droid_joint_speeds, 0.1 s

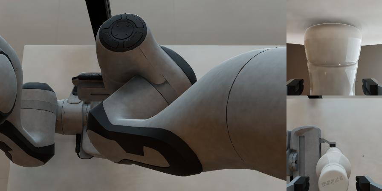R joints 14 13 21 -137 -8 149 87, 407 45 189, 0 0 -100, 0 -100 0, 60. L joints 6 49 -4 -127 -87 93 41, 406 49 68, 0 -100 0, 100 0 -1, 78. Camera 143 14 915, 35 0 -94, 0 -100 0

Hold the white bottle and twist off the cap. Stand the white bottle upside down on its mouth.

[0.00, 0.02, -0.01, 0.01, -0.01, 0.00, 0.00, 0.20, -0.01, 0.00, -0.02, 0.00, -0.02, 0.01, 0.00, 0.00]
